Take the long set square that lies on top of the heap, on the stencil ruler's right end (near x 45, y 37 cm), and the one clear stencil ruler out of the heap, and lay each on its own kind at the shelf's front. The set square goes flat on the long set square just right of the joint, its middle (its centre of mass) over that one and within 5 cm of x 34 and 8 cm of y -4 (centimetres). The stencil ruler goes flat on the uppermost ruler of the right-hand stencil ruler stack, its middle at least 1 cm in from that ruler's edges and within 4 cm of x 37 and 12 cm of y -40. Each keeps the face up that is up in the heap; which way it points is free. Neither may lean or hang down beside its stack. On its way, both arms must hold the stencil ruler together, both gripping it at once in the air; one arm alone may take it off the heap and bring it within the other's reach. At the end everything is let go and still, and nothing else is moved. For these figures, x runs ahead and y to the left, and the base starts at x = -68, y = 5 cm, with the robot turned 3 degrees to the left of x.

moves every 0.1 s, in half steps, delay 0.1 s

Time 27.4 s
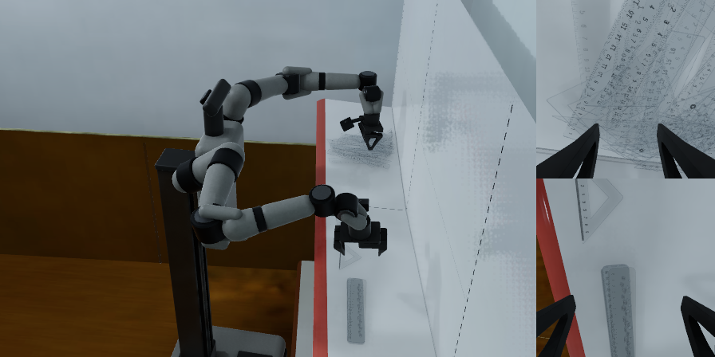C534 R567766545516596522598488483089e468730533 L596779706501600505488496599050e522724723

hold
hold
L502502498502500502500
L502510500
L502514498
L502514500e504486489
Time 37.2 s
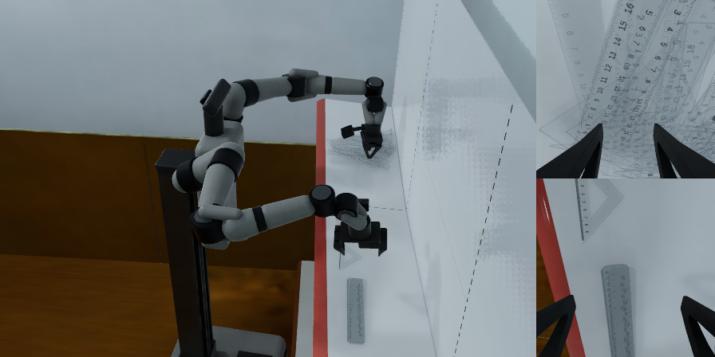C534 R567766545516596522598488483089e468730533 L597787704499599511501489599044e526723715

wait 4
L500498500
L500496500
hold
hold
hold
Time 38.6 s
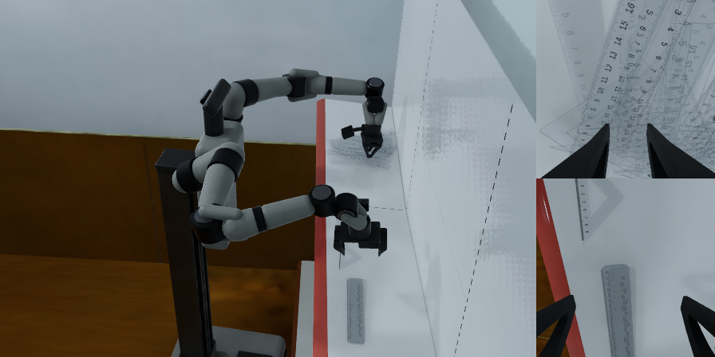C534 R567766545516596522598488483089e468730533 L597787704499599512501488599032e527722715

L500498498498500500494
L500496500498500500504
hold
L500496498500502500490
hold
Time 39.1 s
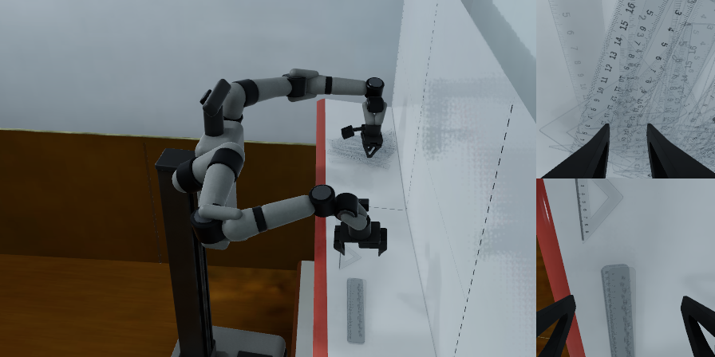C534 R567766545516596522598488483089e468730533 L597787704499599511500489599032e527722715

L500498500500500500504
hold
hold
hold
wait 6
L498478498
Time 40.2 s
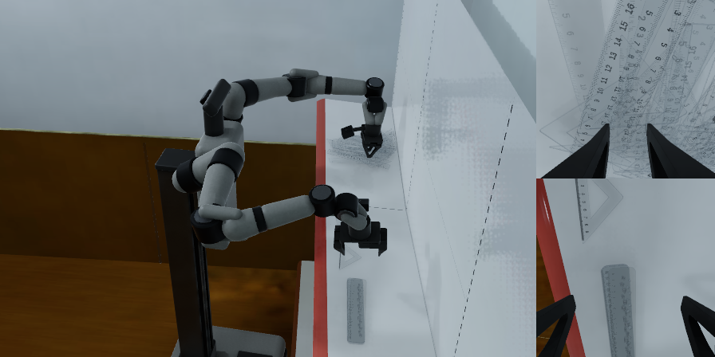C534 R567766545516596522598488483089e468730533 L597787704499599511501489599032e526721714

L493460497
L493442495
L495428487499498496500
L488444462501488494500
L482462440501478494500
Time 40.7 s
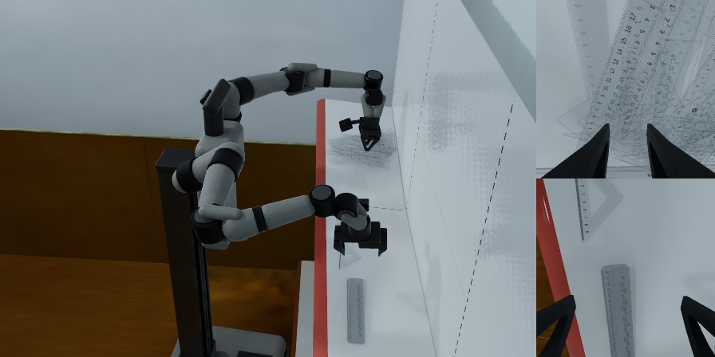C534 R567766545516596522598488483089e468730533 L594778702498599513496487599032e523714713

L487476456497486496500e477462496
L490486459499484496500e480468494
L486492448501474496500
L483492434497478496500
L485490436499478496500
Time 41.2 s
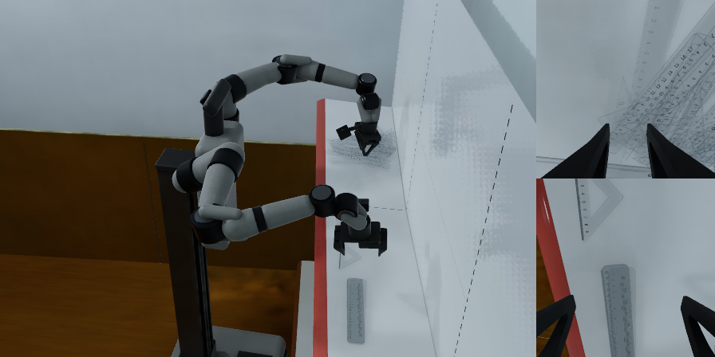C534 R567766545516596522598488483089e468730533 L589777687497599511478488597032e517706713

L482494438501474496500
L481496443502480498500
L482494440500478498500
L482496438502472498500
L478498441502480498500
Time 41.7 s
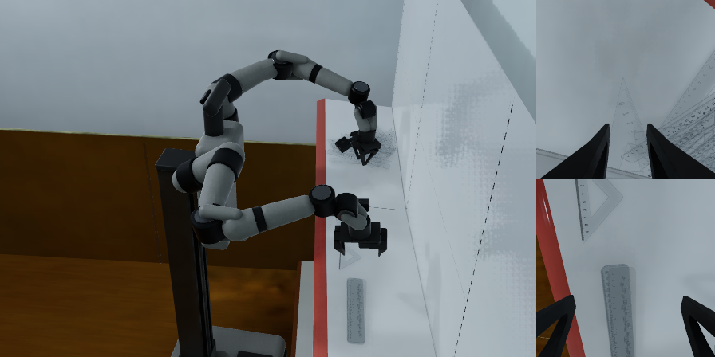C534 R567766545516596522598488483089e468730533 L585778674497599511454488588032e514702711

L479496435502480498500
L481496432499474496500
L480498439500478498500
L479498435500480498500
L481498432499474496500
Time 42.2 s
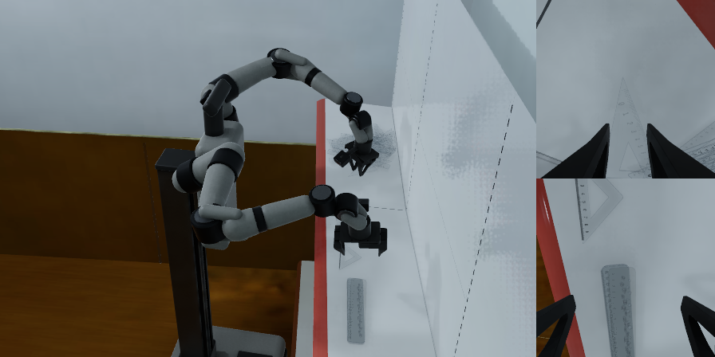C534 R567766545516596522598488483089e468730533 L580778659496599511436488576032e515699706

L481500434499480496500
L479500433500480498500
L479500433500474498500
L480500437500480498500
L479500433502480498500
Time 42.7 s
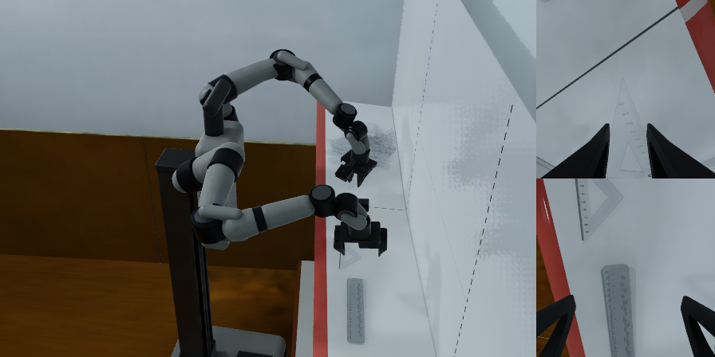C534 R567766545516596522598488483089e468730533 L575780643495599511421489561032e517697698

L478500429501474496500
L479498433499480496500
L477498433500482498500
L478500431500474498500
L481500434499478496500e522514457
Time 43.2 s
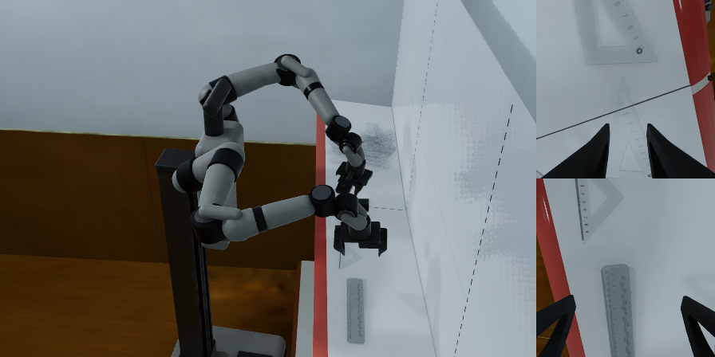C534 R567766545516596522598488483089e468730533 L570780628495599510409491540032e521698687

L481502432499482496500e522518455
L481510436500478498500
L481508443500482500500
L485506446500492500500
L493504454
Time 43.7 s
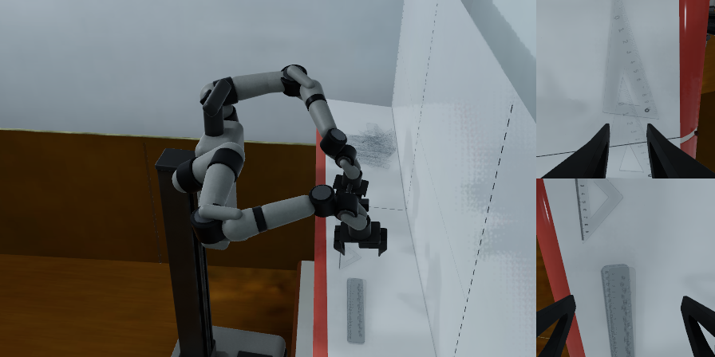C534 R567766545516596522598488483089e468730533 L566781615495599510404493527032e525701677

L497504462500496500500
L496502468
L498500480
L497500484
L499500484
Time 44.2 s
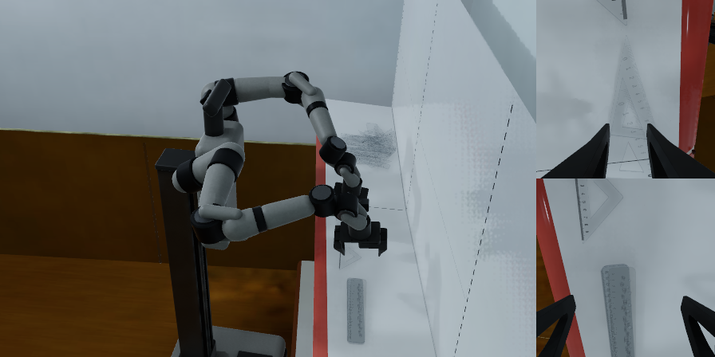C534 R567766545516596522598488483089e468730533 L565783607495599510403492524032e526703670

L499500482
L499500482
L499500484
L499500486
L500498490
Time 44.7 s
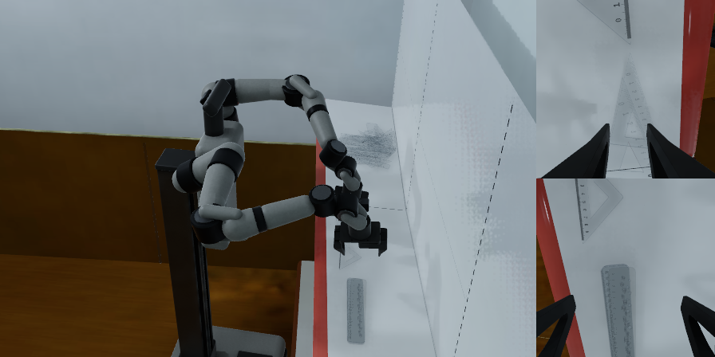C534 R567766545516596522598488483089e468730533 L565784604495599509403492524032e527705667

L501496496
L500496498
L500496498
L500496498
L500496498
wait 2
L498502500
L496508501
L494512501500502498500
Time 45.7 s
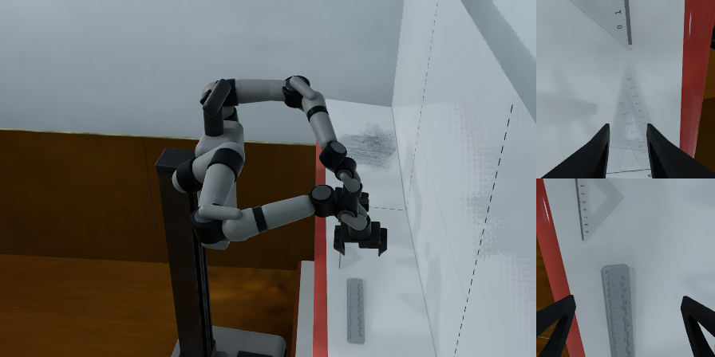C534 R567766545516596522598488483089e468730533 L565784603494599510403492524032e527705666

L496512501
L494512501
L496512501502500498500
L492514502
L492514502
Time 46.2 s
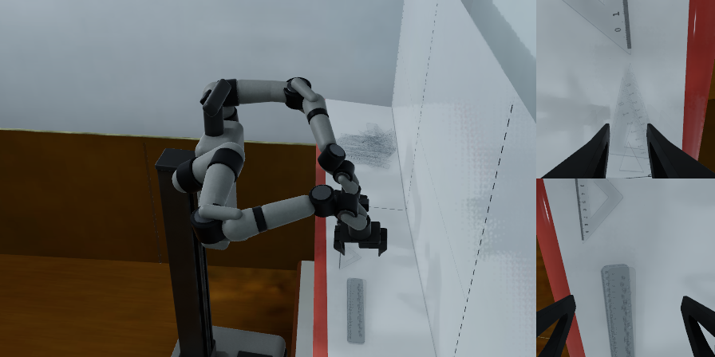C534 R567766545516596522598488483089e468730533 L564787603496599510403494524032e528707666

L494514501
L496512501500500498500
L496512501
L494512501
L496512503
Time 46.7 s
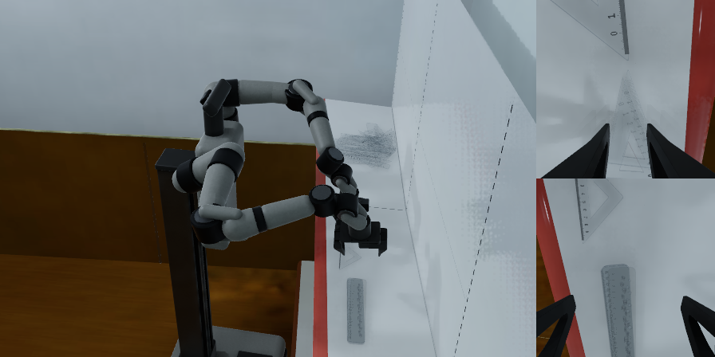C534 R567766545516596522598488483089e468730533 L564790603497600509403495524032e529708666

L496512503
L496512503
L496512501
L496508501
L496504501
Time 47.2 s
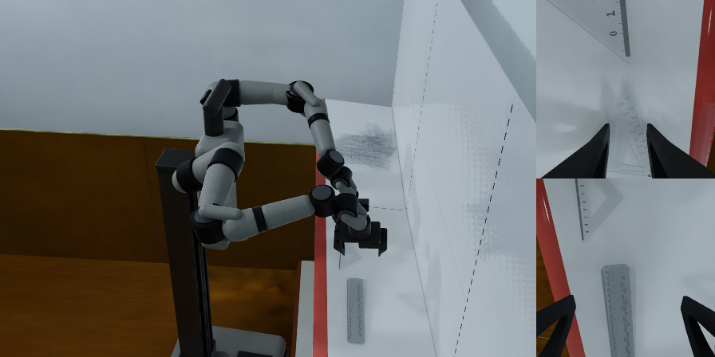C534 R567766545516596522598488483089e468730533 L564792603497600509403495524032e529710667

L496504501
L496504501
L500500500
hold
L498498502
L498496502
hold
L500496502500500500514
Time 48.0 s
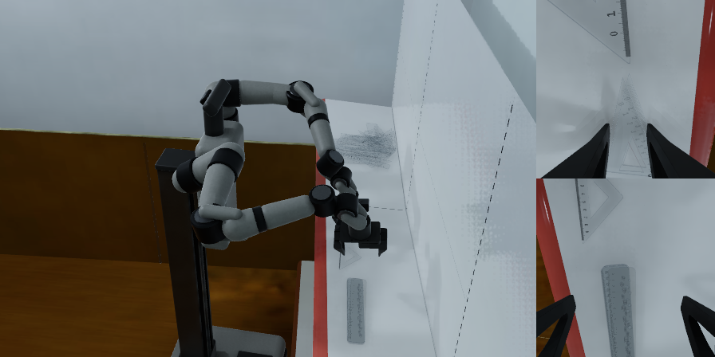C534 R567766545516596522598488483089e468730533 L564792603498600509403495524032e529710667

L500496502500500500508
L498494502500500500508
L498492500
L500492498
L502492500
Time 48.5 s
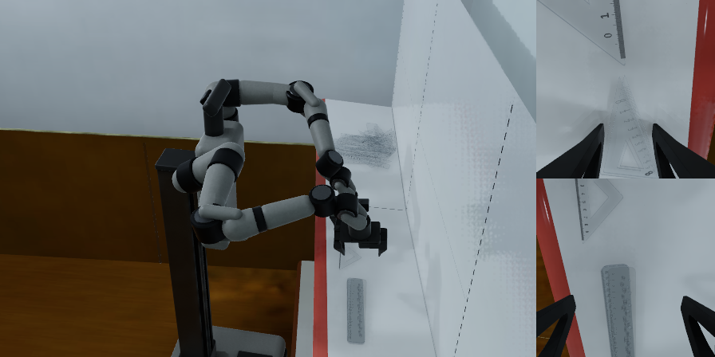C534 R567766545516596522598488483089e468730533 L563792603497600509403495524042e529709667

L502494500
L502494500
L500494500
L500494500
L502496500
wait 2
L500478500
L500458502
L504442511
L505438515
L514454540498496498500
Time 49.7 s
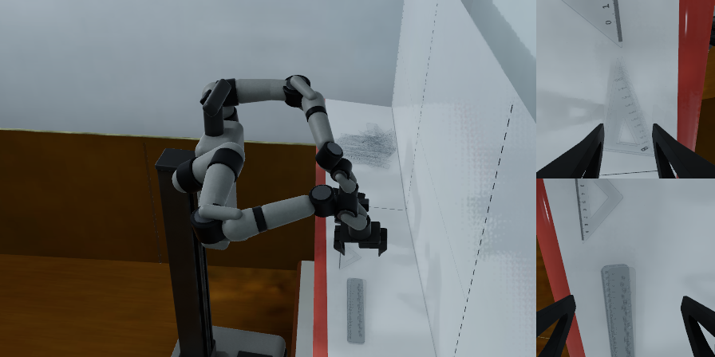C534 R567766545516596522598488483089e468730533 L563782605497599510403494525042e527704670

L522470559495494497500
L524482559496494499500
L526490560495496497500
L523494565495496497500
L526494570495496497500
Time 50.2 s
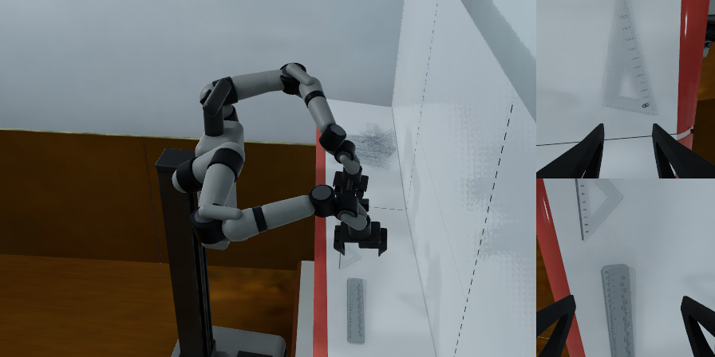C534 R567766545516596522598488483089e468730533 L567778619497600506403496522042e524699682

L531492574495494497505
L529492574495494497505
L528494570495496497500
L530494572497496494500
L529494574497494494500e482504556
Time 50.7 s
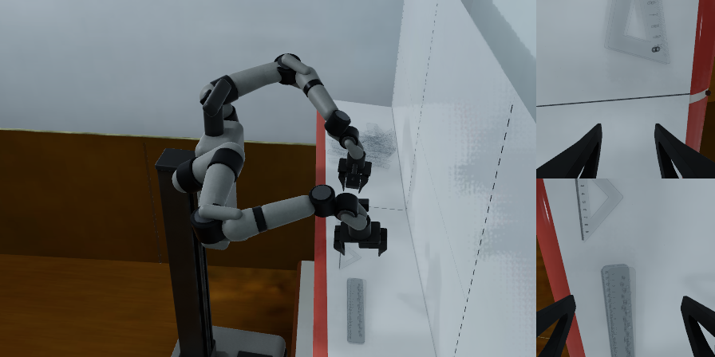C534 R567766545516596522598488483089e468730533 L573777637497600502402497519046e519698696

L528492572497494496500e482506554
L526496572496494499500
L524498573496496499500
L523496575496496499500
L523498575496494499506
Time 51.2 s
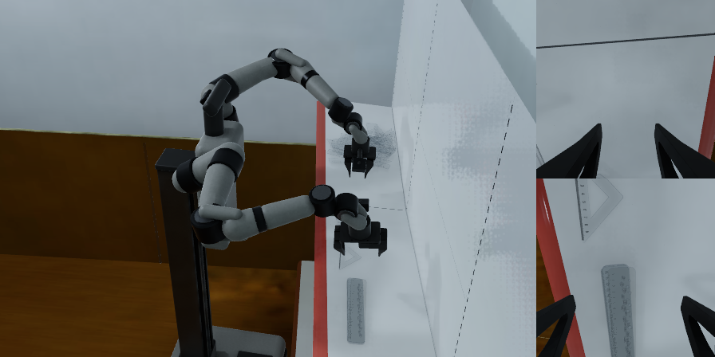C534 R567766545516596522598488483089e468730533 L579775654500600497401501516046e514698708

L525498575498494498506
L525498577498494498500
L525498577496494499500
L525498579496494499500
L525498579498494498500
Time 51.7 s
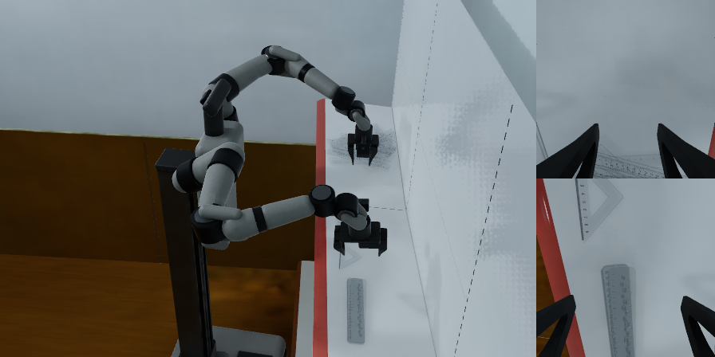C534 R567766545516596522598488483089e468730533 L585774671502600493401502512051e509699716

L525496577498494498500
L523498575496494499500
L523498575496494499500
L525496575498494498505
L525496575498494498505
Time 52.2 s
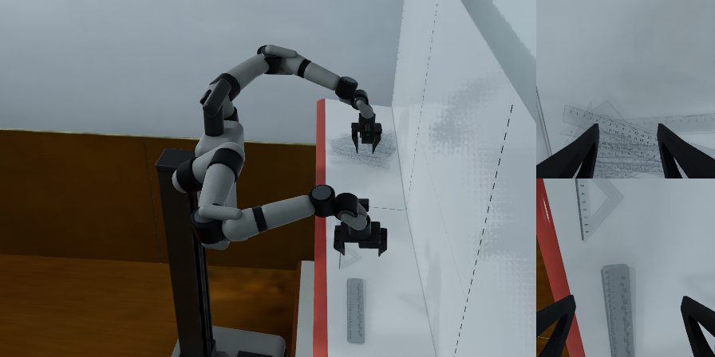C534 R567766545516596522598488483089e468730533 L591773689503599490400504508053e505702721

L522498573e498518523
L523498577498496498500e498518523
L519504578496494501500
L518506580496492503500
L521502575496494501500
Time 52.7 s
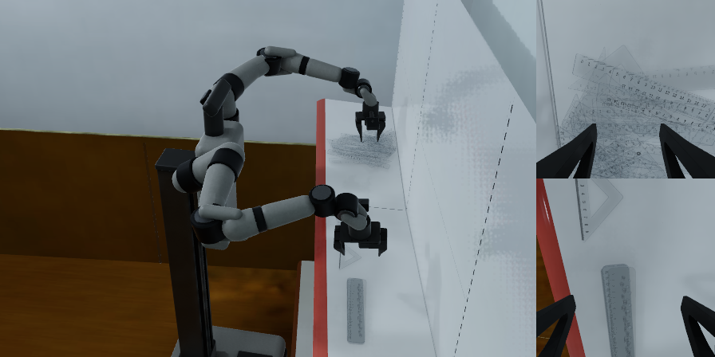C534 R567766545516596522598488483089e468730533 L597772707504599486400504505055e505705725

L522498573498496498500
L521500575498494498500
L519504576498494500505
L519506576498496500505
L518508570498496500500
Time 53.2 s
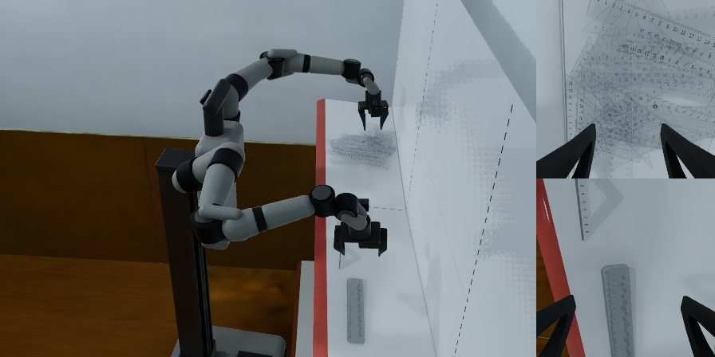C534 R567766545516596522598488483089e468730533 L603770726507598483400507500059e509709726

L514514562
L513518559
L508516541498498502500
L503518534
L504516532
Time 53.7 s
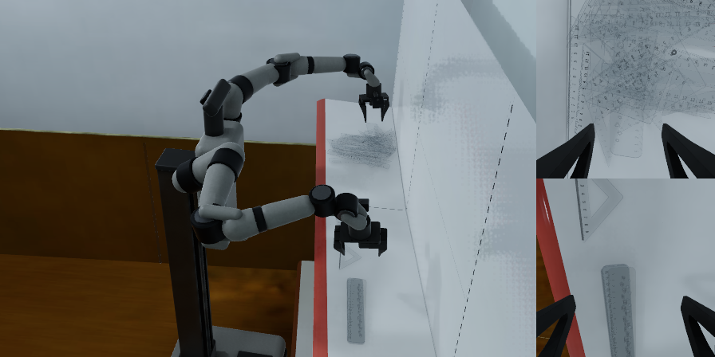C534 R567766545516596522598488483089e468730533 L605772740507598481400507499059e514714725

L504516532
L501516528
L501514516
L502512512
L502510512
